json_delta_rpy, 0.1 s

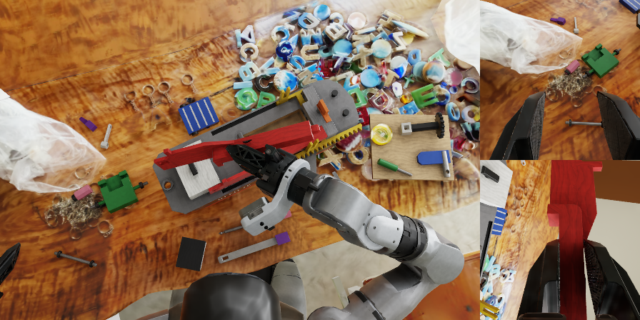R 266 10 246, 47 80 -38, 16 34 93, 17. L 124 354 205, 72 -13 -68, -20 -98 -2, 39. Camera 117 -2 846, 23 1 -97, 4 -100 0

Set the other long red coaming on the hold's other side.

{"right": {"position": {"x": 0.4, "y": -1.2, "z": -2.5}, "rotation": {"roll": -0.5, "pitch": -0.2, "yaw": -0.3}, "grip": 0.00}}
